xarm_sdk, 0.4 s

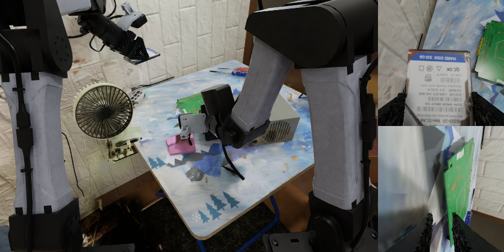R 404 -56 24, 87 14 -48, 47 9 88, 23. L 549 144 178, 46 -50 -73, -74 -68 0, 67. Camera -153 12 461, 76 -1 -64, -5 -100 -4
right.set_servo_cartesian([403.8, -56.4, 23.9, 118.8, 0.7, 99.5])
right.set_gripper_position(212)
left.set_servo_cartesian([549.0, 144.5, 178.4, -179.7, -42.7, -47.7])
left.set_gripper_position(607)

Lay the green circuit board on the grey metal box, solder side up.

right.set_servo_cartesian([410.5, -55.2, 27.4, 117.5, 0.5, 99.5])
right.set_gripper_position(211)
left.set_servo_cartesian([549.2, 144.7, 178.6, -179.6, -42.7, -47.7])
left.set_gripper_position(508)
